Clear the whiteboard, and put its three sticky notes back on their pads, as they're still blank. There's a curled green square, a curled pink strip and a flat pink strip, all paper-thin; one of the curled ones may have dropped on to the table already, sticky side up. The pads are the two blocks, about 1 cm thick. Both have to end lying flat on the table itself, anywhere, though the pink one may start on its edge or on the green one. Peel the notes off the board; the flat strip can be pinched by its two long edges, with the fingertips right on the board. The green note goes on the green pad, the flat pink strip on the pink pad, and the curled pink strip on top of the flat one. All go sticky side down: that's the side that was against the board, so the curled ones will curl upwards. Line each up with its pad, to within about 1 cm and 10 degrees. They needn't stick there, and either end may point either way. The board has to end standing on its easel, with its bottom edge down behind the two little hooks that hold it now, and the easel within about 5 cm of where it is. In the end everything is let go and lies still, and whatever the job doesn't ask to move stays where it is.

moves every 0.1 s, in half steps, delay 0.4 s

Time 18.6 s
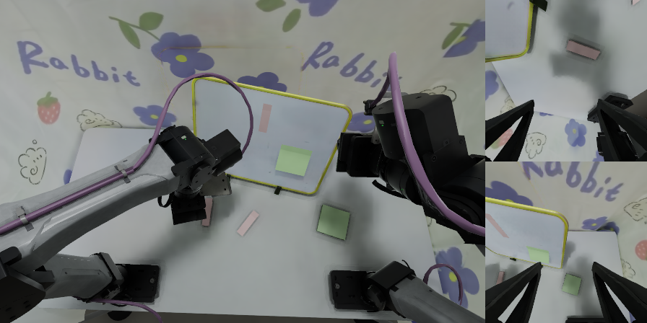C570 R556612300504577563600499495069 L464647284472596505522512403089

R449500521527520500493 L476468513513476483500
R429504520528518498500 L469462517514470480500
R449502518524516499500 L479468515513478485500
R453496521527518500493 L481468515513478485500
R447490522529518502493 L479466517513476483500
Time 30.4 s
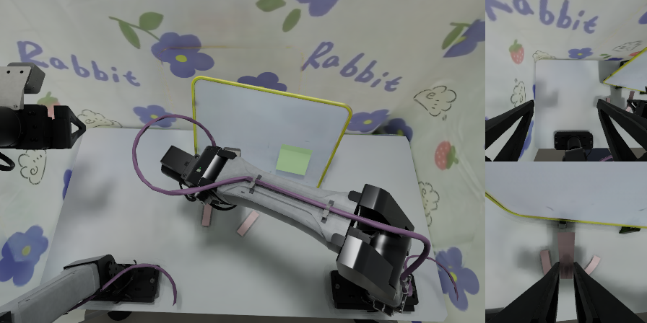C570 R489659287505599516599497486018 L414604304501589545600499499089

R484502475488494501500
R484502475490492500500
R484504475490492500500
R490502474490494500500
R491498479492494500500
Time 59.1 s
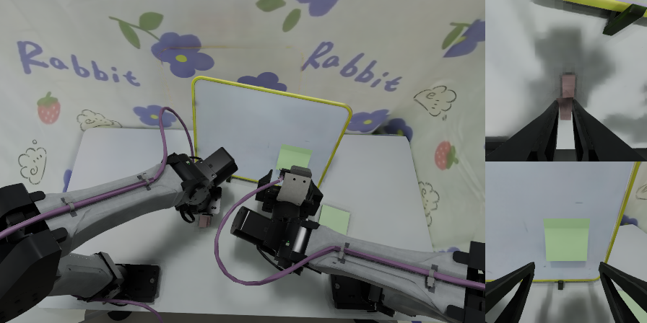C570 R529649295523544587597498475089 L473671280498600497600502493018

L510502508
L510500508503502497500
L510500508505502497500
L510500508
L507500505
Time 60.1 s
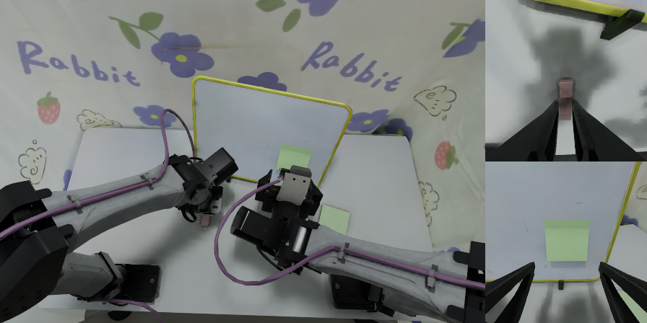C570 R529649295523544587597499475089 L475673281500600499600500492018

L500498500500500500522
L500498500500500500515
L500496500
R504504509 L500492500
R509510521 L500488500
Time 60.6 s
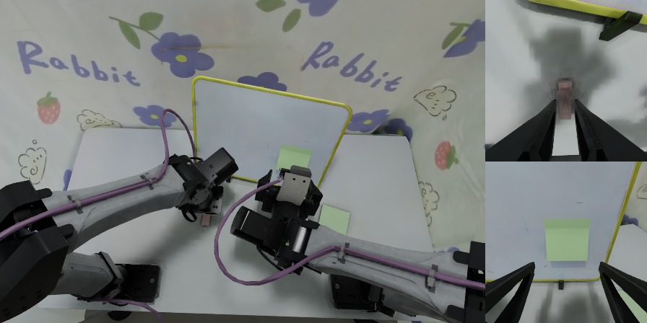C570 R529649295523544587597499475089 L475673281500600499600500492032

R514516534 L500466500
R518524543 L500444500
R511520530 L500446502
R500514520 L500442500
R494510511500494502500 L495446495
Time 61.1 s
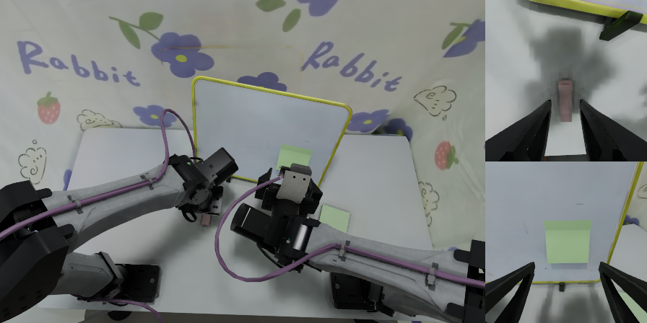C570 R530649297523544587597500474089 L475673281500600499600500492039

R498512509 L495446495
R501512506 L497448497
R506512507 L497452497
R507510505 L495462497
R507512503 L495464497
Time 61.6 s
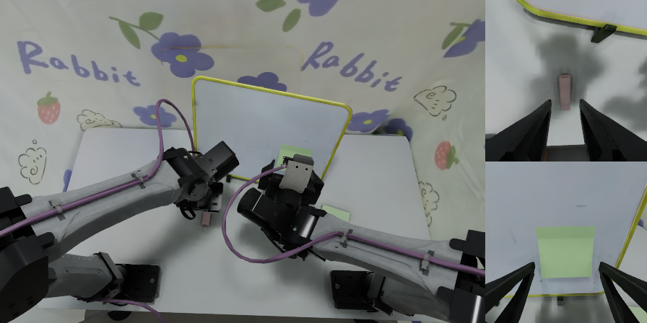C570 R531651302523544587597500474089 L475665281500600499600500492039

R506512501 L498464498
R506512501 L500462500
R506510501 L500460500
R506510501 L500466498
R506510499 L498472498
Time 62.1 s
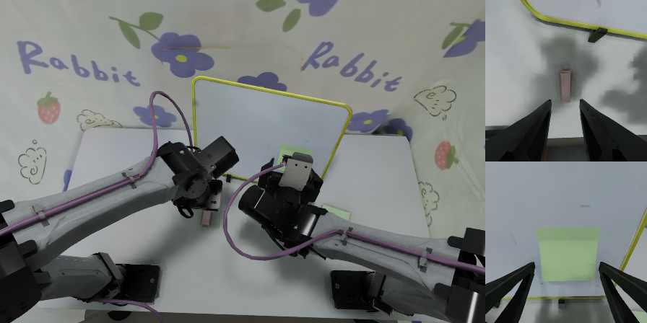C570 R531652303522544587597501475089 L475660281499600498600501492039

R506510499 L498478498
R506508499 L500480500
R504504499 L500480502
L500480502
L502482502
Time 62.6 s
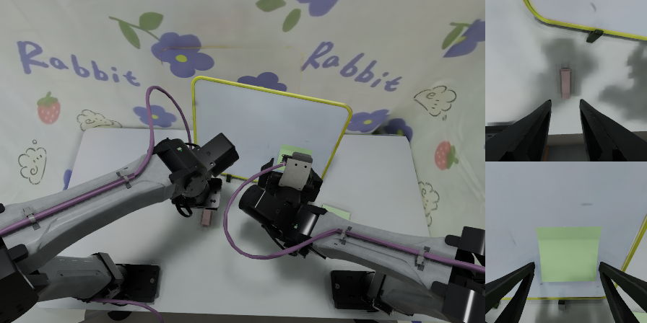C570 R531652304522544587597500475089 L475658281499600498600501492039

L500488502
hold
hold
hold
hold
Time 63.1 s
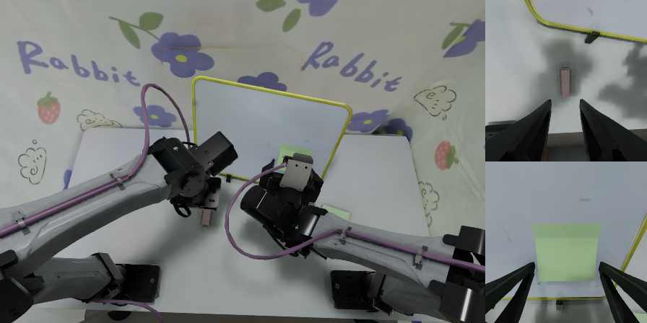C570 R532653304522544587597500475089 L475655281500600499600500492039

R500498500500500500480
R500498500500500500480
R500498500500500500488
R500498500500500500495
R500498500500500500495
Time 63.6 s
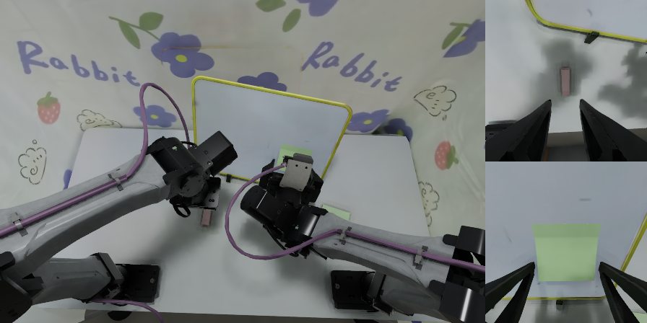C570 R532653304522544587597500476085 L475655281500600499600500492039

R500498500500500500495
R500498500500500500505
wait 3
R500496498496500501500
R499496494492500502500
R496488482480500504500
R490480474473500508500
R490472453472502510500
R494474434471502508500
R509494422464502506500
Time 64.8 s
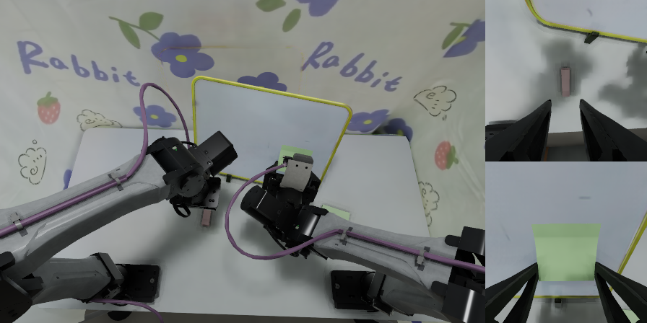C570 R532653303522547586597498476075 L475655281500600499600500492039

R523508419461504507500
R537522428455506508500
R541528434451506511500
R539532436447506512500
R541536438447506512500
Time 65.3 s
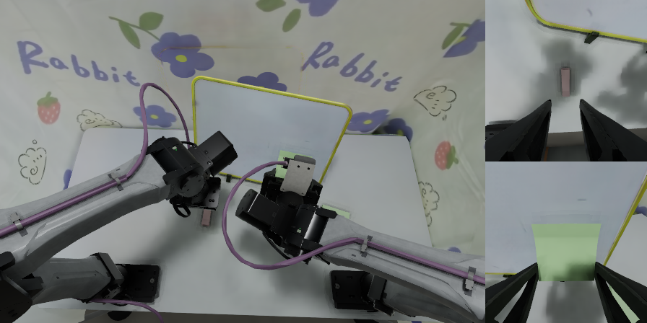C570 R530648295518561577597501476075 L475655281500600499600500492039

R543540435445506510500
R542542431445504510500
R540542432443502511500
R540540430443500511500
R538538430445498510500
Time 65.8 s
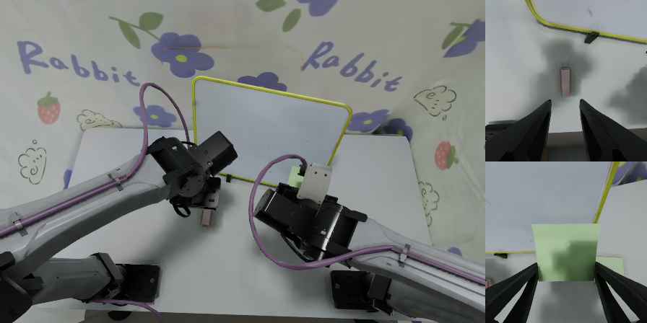C570 R537651284514581556596502472075 L475655281500600499600500492039

R530534434449496509500
R524528443457494508500
R518522451462494506500
R515518458469494507500
R514516462475496506500
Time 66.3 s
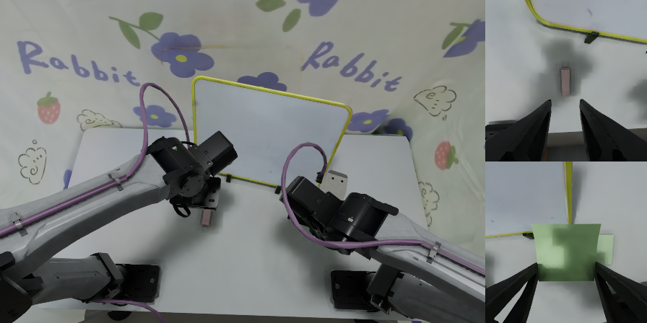C570 R545657275509596528594501467075 L475655281500600499600500492039

R515514464477496505500
R513512468478496503500
R514512470480496502500
R514512470480496502500
R512512473482498502500
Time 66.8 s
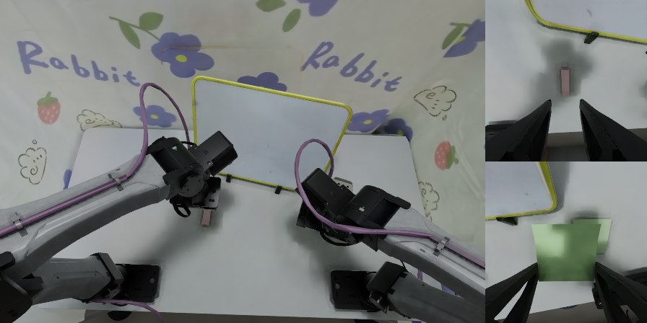C570 R548660269504599510594500467075 L475655281500600499600500492039

R507508478486498501500
R504506483490496500500
R505504485491496498500
R505504485493498497500
R505504487493498497500
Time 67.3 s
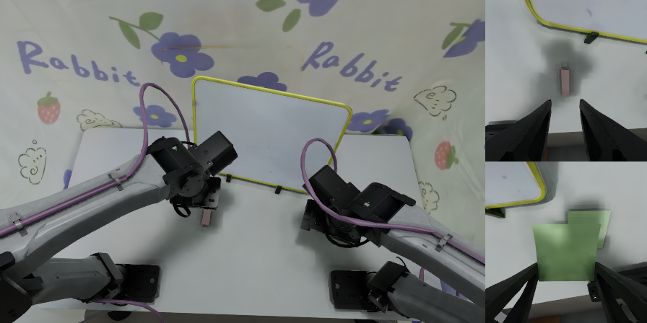C570 R550661266501600502594500467075 L475655281500600499600500492039

R506504489495498497500
R504504491
R503504493
hold
hold
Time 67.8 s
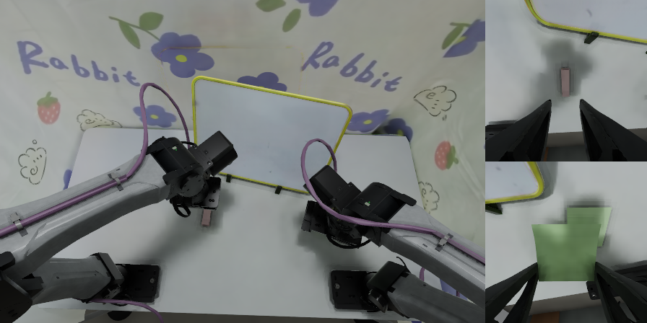C570 R550662265501600499595499468075 L475655281500600499600500492039

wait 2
R511506504
R524512505
R539524510498500502500
R542528515
R533524519505496505500
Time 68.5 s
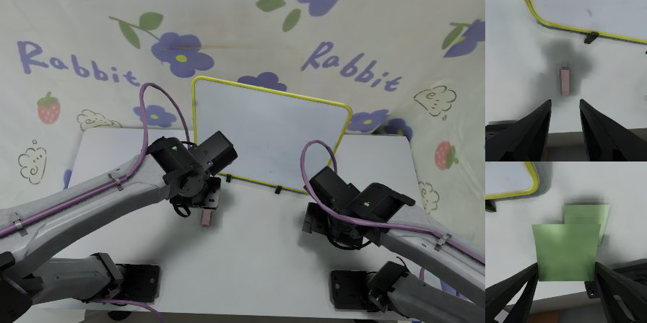C570 R551662264502600498595498468075 L475655281500600499600500492039

R517524521508492507500
R507522523510492506500
R505522521510494506500
R500518520508496507500
R496516519507496505500
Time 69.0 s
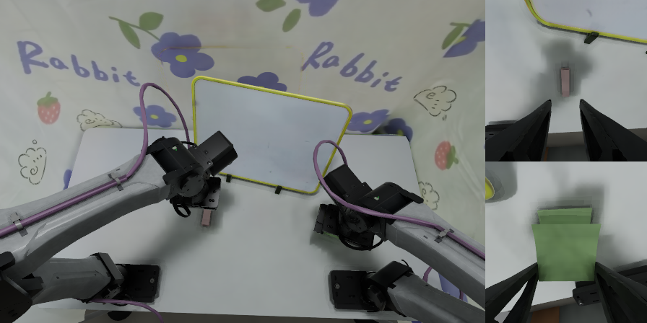C570 R560668263504600493594494466075 L475655281500600499600500492039

R494516518507498505500
R493516516507498505500
R495514513507500503500
R493512516507500503500
R493510516507500503500
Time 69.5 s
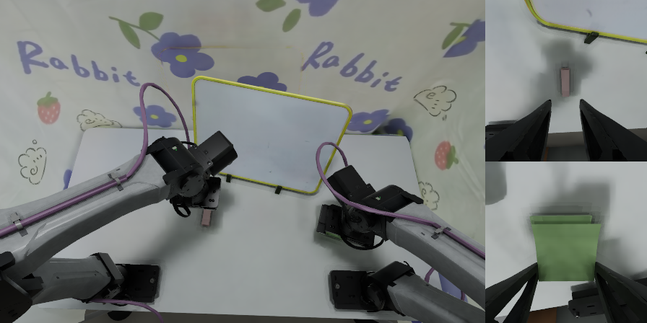C570 R561672264503600494595496468075 L475655281500600499600500492039

R493506514507500503500
R495502513507500503500
R495502513505502503500
R495502513505502503500
R495502513505502503500
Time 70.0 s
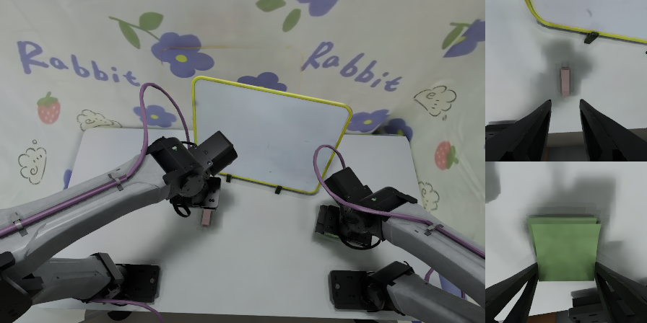C570 R561674265502600495595496469075 L475655281500600499600500492039

R494500511
R496500509
R497500507
R499500504
hold
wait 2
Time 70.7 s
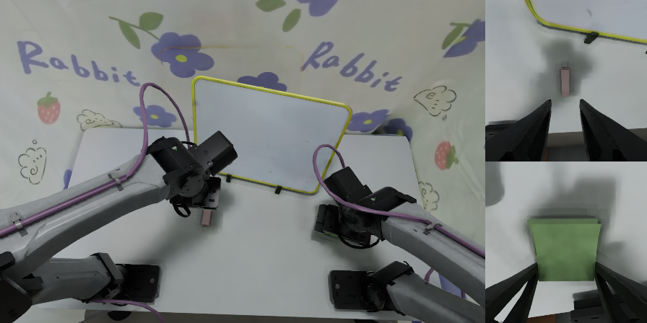C570 R561675266502600496595497469075 L475655281500600499600500492039

hold
hold
hold
hold
hold
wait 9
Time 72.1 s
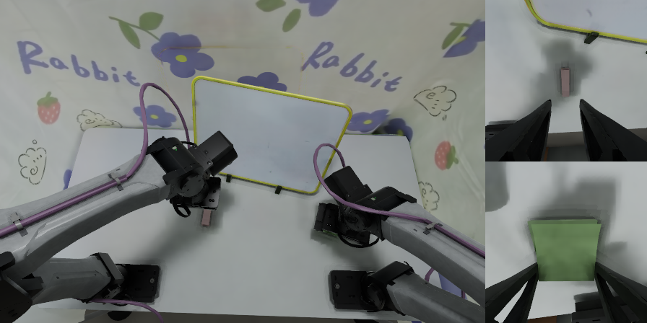C570 R561675266501600497595498468075 L475655281500600499600500492039

R498498502502500502516
R498498502502500502516
R498498500502500502511
R498498500
R500494500
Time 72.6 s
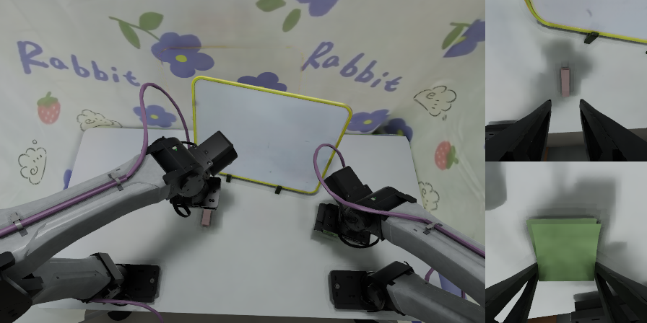C570 R561675266501600496595498468077 L475655281500600499600500492039

R500490500
R500470500
R500448500
R497422505
R497408505
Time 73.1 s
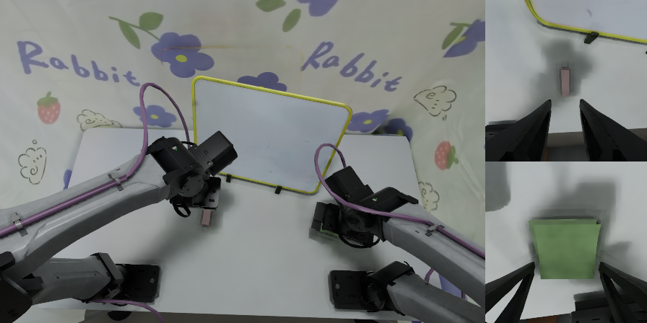C570 R561674266501600498595498468089 L475655281500600499600500492039

R502422498
R504440491493500497500
R507468486493500495500
R504480491495500497500
R501488496
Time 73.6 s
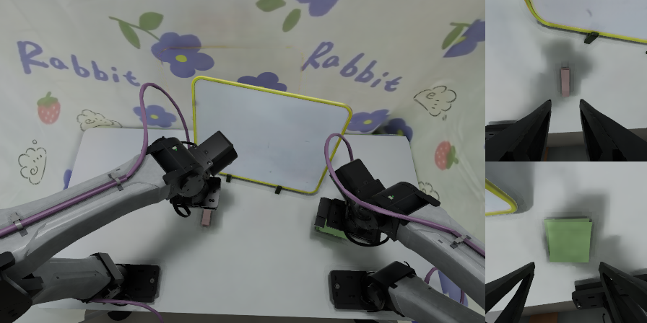C570 R560663268500600500595501468089 L475655281500600499600500492039

R498490502
R495490507
R496490509
R495490507
R497494505
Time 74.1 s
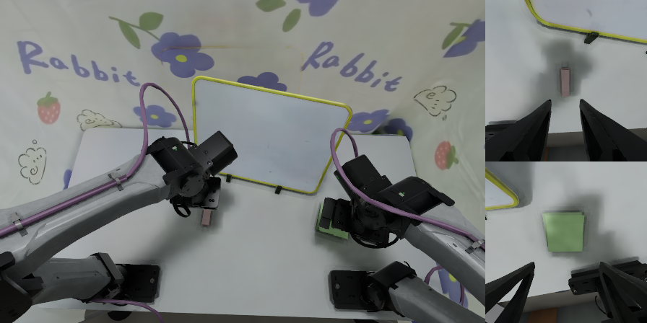C570 R561658265502600496595497468089 L475655281500600499600500492039

hold
hold
hold
hold
hold
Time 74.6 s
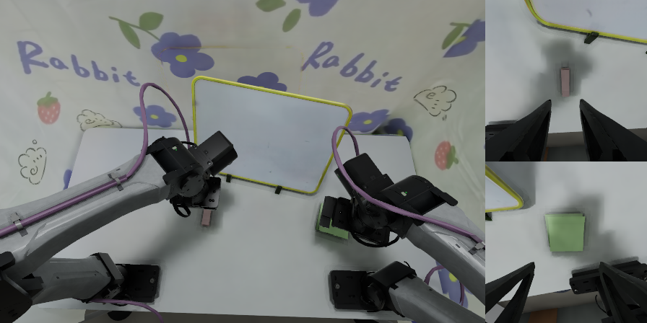C570 R561657266501600497595498468089 L475655281500600499600500492039

hold
hold
hold
hold
hold
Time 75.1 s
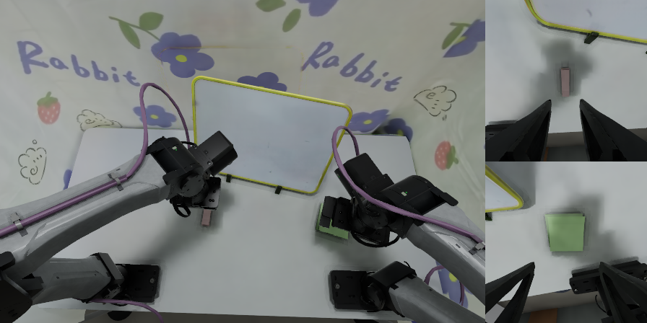C570 R561657266501600497595498468089 L475655281500600499600500492039

hold
hold
hold
hold
hold
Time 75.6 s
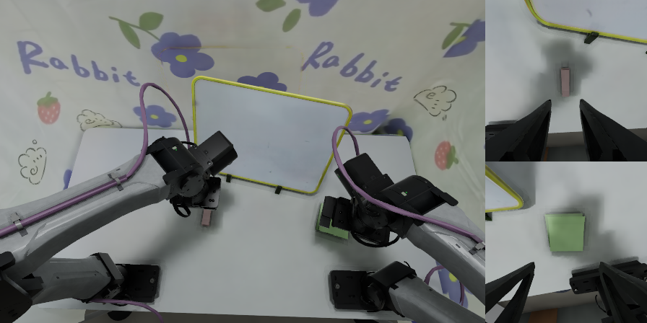C570 R561657266501600497595498468089 L475655281500600499600500492039

done
